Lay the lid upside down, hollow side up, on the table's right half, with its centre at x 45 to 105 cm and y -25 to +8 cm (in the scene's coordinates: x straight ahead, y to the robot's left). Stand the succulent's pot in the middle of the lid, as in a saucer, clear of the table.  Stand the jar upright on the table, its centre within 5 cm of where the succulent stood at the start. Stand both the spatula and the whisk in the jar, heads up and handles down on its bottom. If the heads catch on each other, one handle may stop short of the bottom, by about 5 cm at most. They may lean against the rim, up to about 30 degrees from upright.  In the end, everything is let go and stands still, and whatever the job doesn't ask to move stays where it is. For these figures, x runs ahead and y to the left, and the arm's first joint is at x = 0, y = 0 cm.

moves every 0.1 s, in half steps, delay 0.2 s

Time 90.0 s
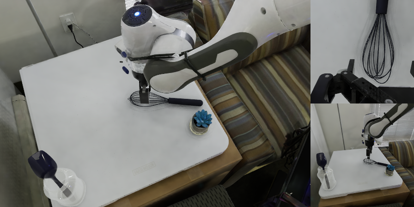C561 R493698371504600503497503400088e589576331

R477504500496504507500
R479502501496504507500
R483504502497502505500
R489504501
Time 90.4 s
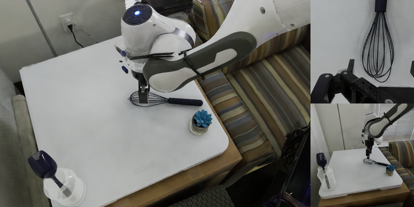C561 R492698370503600501495502400088e589577332

R494502500
R496500501
hold
hold
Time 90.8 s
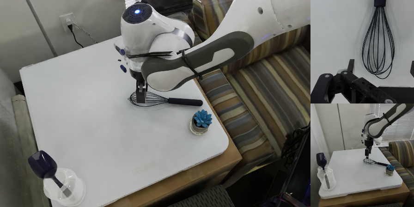C561 R490699371501600500493500400088e589578332

hold
hold
hold
hold
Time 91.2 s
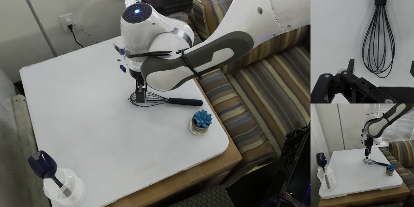C561 R490699371501600500494500400088e589578332

R506524500
R508544500
R508558500500502500500
R507556504
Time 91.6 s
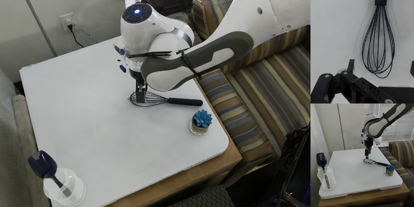C561 R490699371501600500495500400088e589579332

R504550509
R501538513
R499530512
R499526512
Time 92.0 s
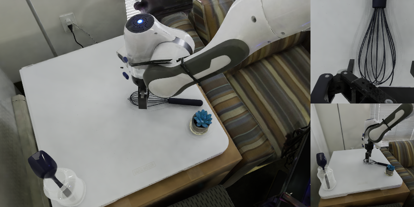C561 R491707369501600498494498400088e588583333

R499524512
R499524512
R498524514
R498520514506500500500
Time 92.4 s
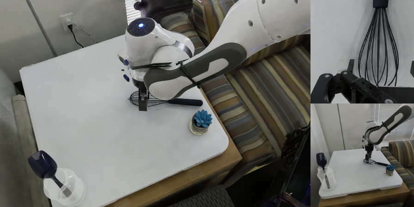C561 R491711369500600497493497400088e587585334

R498516514506498500500
R499510512506498500500
R499506512506498500500
R499504512506498500500
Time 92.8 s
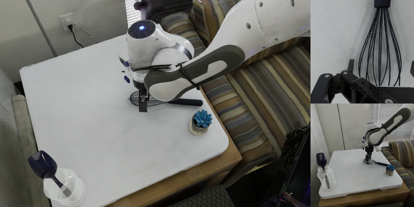C561 R491713369500600497493497400088e587587334

R499504512506498500500
R499504510507498498500
R500504506
hold
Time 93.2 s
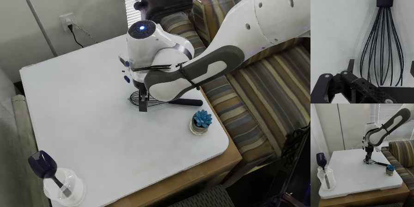C561 R491714370500600498494498400088e587587334

hold
hold
hold
hold
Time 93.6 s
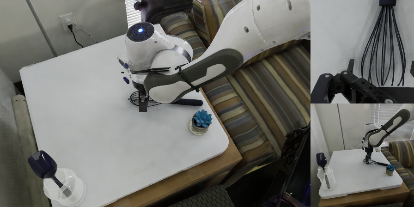C561 R491714371501600500495500400088e586588333

hold
hold
hold
R501498498500502500460
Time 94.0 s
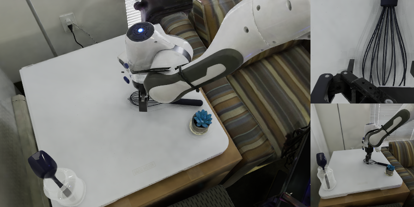C561 R491714371501600500495500400088e586588333

R501498498500502500460
R501498498500500500460
R501498498499500502460
R501498498499500502460
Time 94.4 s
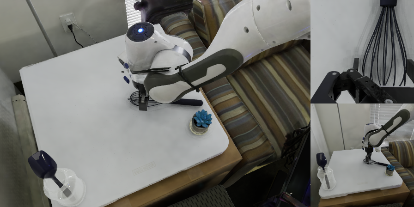C561 R491714371501600500494500400071e586588333

R501498498499500502460
R501498498499500502460
hold
hold
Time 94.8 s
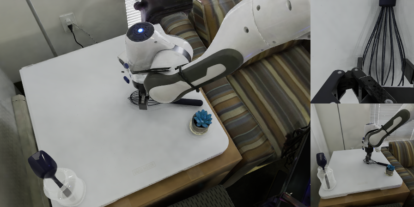C561 R491714371501600500494500400065e586588333

R503500497
R503500497
R503484497
R503468497
R502432494501502504490
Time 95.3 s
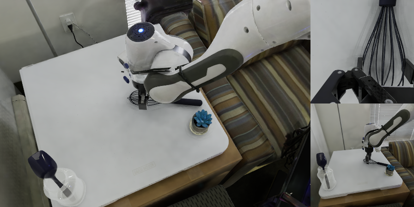C561 R491714371500600501494501400065e586587333

R504400493502502507490
R503364488505502512490
R507342483506504516490
R508330471509504519490
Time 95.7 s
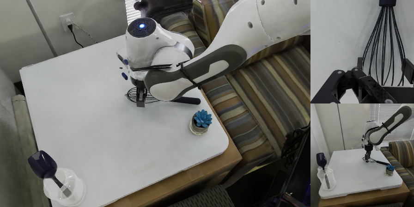C561 R488707371496600502493501400065e588583333

R510328463509506519490
R507332452509506521490
R502336445509506521490
R496342437510506523490
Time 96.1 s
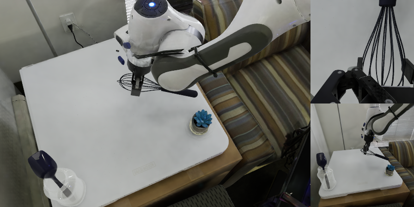C561 R484684370483598507491505401065e594567330

R493346434510506523490
R486352430510508523490
R480356426510508523490
R469362421510508525490
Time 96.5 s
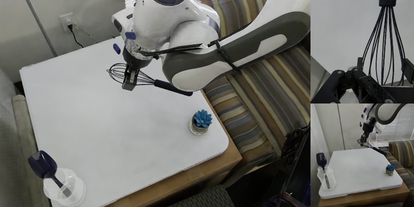C561 R478659360468594513487509401065e601551321

R464366418510508525490
R457374414512506526490
R453378413514508526490
R449384414513508528490
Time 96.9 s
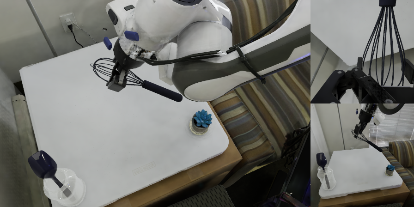C561 R472641349456588517482511402065e605543313

R445388413513508530490
R441394412513508530490
R435398410512508532490
R436412421511508530490
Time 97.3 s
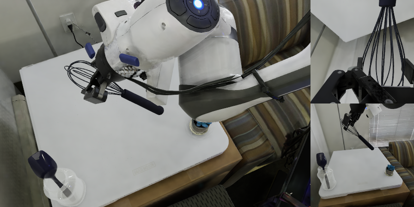C561 R462625334443579523478513403065e606539304

R437422433511508528490
R436430444510508525490
R449444468509508521490
R443450464508508523490
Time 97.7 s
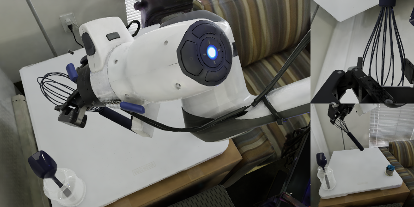C561 R454615319433569528474513404065e605538297

R436454460510506525490
R427454449511506530490
R434464460508504523490e458526462
R427470456509506527490e452532456
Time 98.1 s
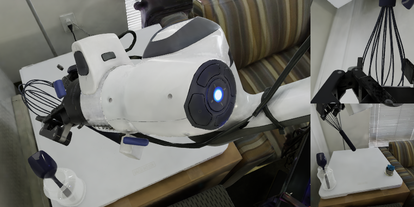C561 R449609311427560532470514405065e603538292

R422474450510506532490
R419474445511506536490
R418486445512506540490
R419494453514508541490
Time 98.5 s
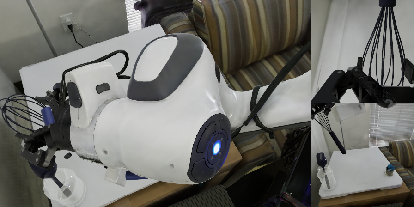C561 R442608300419549534468512406065e599541286

R425496461514506541490
R436490475512506532490
R444488485511504530490
R453486491509504527490
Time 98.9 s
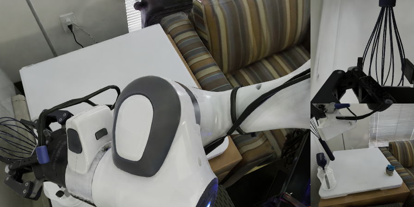C561 R437611293414536537465510407065e594545281

R458486495510504525490
R462486494508504523490
R463484492508504523490
R467480493507504519490
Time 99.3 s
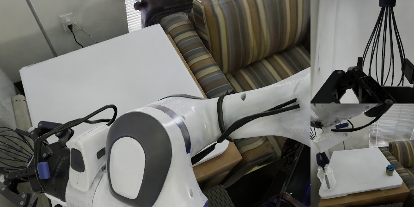C561 R434614291412527538463509407065e591548278

R468480496507504519490
R468480496507502519490
R470482496509502519490
R472482497508502517490
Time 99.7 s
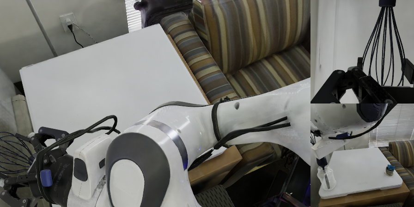C561 R433617290411522539462508408065e589550277

R474478497507502514490
R476474498507502512490
R475468500506502510490
R477468500506502510490
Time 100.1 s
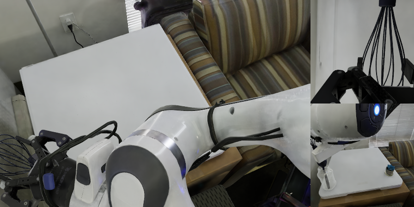C561 R432619290410519539462507408065e588551276

R477468500506502510490
R480474499506502508490
R484484498505502505490
R490494499
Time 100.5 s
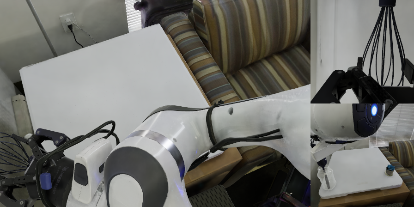C561 R430616290410516540461507408065e588551275

R496500501
R499502504
R501502504
hold
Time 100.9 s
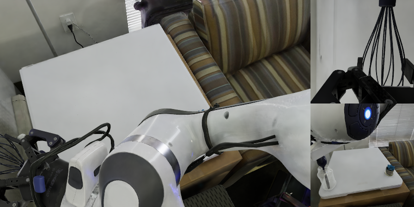C561 R429614289409514540460508408065e587553275

hold
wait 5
R507512498501500496490
R511526497
R511542497
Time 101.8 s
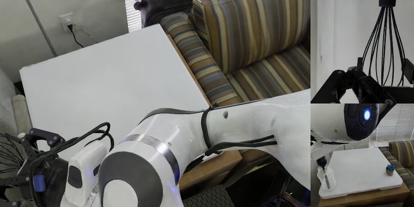C561 R428615290410513541460508409065e587553275

R513556497
R513568499
R512572501
R512584501
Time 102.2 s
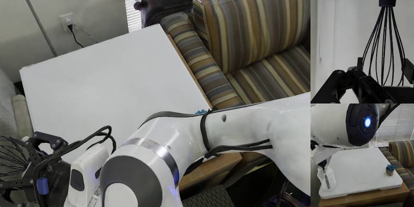C561 R429619290410515541460510409065e586554274

R513592499
R511578499
R511580497
R509582496
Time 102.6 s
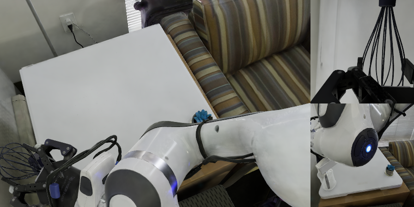C561 R430631291411516542460511409065e583558273

R510570494
R509574496e482528514
R510570494e481526516
R509568498
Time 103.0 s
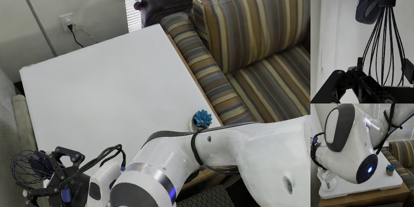C561 R431643291411516542459512409065e580563273

R508554502
R506544502
R504534499495496503490
R501528498495496503490e491512525
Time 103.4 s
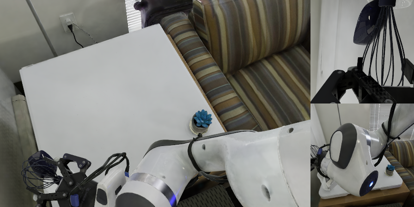C561 R432653291411516542459512409065e577567273

R501526498495496503490e490510528
R500522500495498503490
R499520502
R500520500
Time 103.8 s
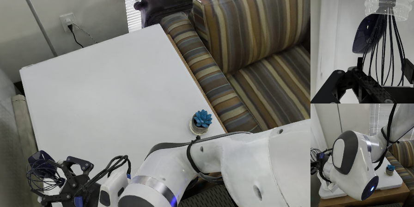C561 R433657291411516542460512409065e576569274

R499520496
R499518496
R497514497497496503490e493508525
R497510497497496503490e495506526
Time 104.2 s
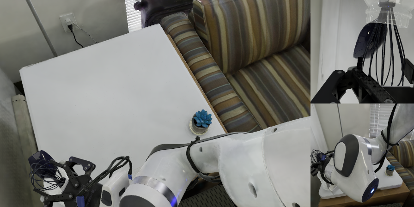C561 R433660291411516542459512409065e576570275

R496506499497496503490
R496502501
R497500497
R497500497
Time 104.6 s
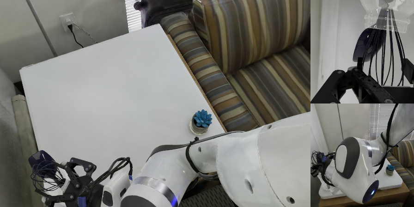C561 R433661291411516542459511409065e575571277

hold
hold
hold
hold
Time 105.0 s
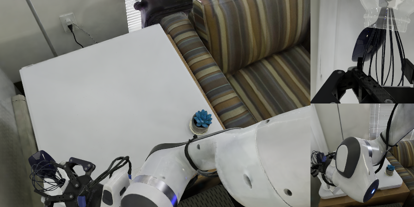C561 R433661291410515541461511409065e575571278

hold
hold
hold
hold
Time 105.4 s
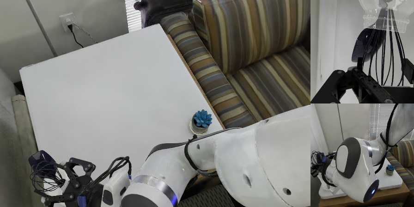C561 R433661291410515541461510409065e575571278

R500500500500500500515
R500500500500500500515
R500500500500500500515
R500500500500500500509
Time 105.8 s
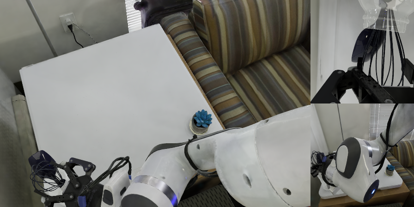C561 R433661291410515541461510409068e575571278

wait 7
R512496495
R522490489
R538480483
R554470477
R569452473
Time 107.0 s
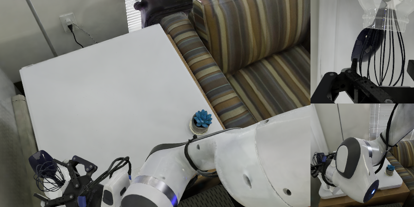C561 R433661291410515540461509409080e575570278

R580436474e553410504
R583418475e564398509
R586408480
R584408487
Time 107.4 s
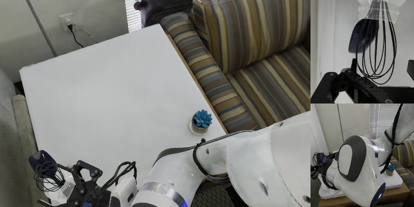C561 R439655286409514539461509408080e579564277

R580412495503504495500
R570432500503504495500
R561450504504506493500
R550472507504506493500
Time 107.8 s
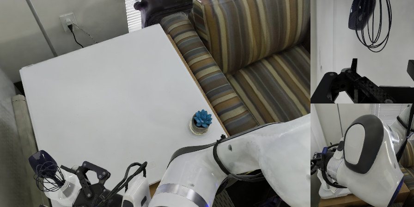C561 R444644282408513538463507408080e585555277

R542488507504506493500
R535496507504506493500
R531498508504506493500
R527496507504506493500
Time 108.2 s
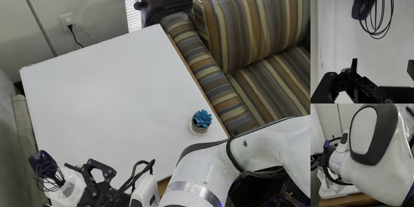C561 R448640282408513538462507408080e589550278

R527494507503506495500
R523492506503504495500
R517494505
R511496505
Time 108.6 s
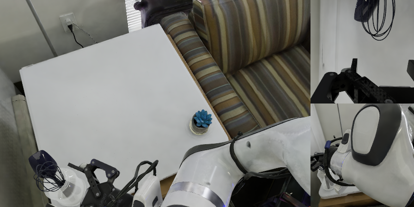C561 R449640282409514540461509408080e590549278

R503498505
hold
R496504501
R494504498
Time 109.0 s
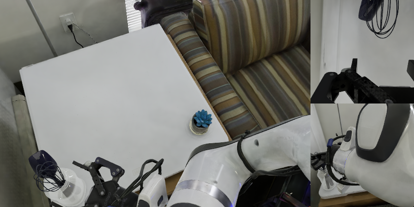C561 R452639283410515541460510409080e591547278

R495504497
R495504497
R494504498
R496504499
R496504499
R496504499
R496504499
R496504499
R494504498
R494502498
R494500498
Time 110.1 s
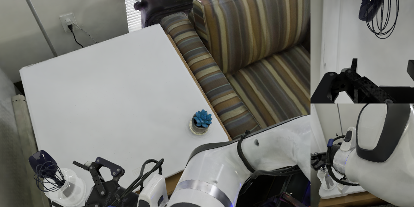C561 R452639283410515541461511409080e591547278

R494498498
R496498499
hold
hold
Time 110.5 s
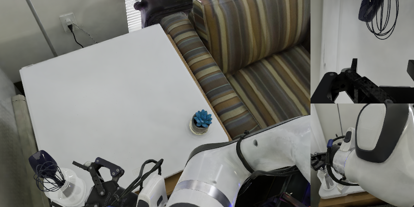C561 R451639283410515541460510409080e591548278

hold
hold
hold
hold
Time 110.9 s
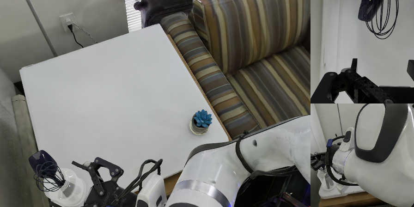C561 R451639283410515541460510409080e591548278

done
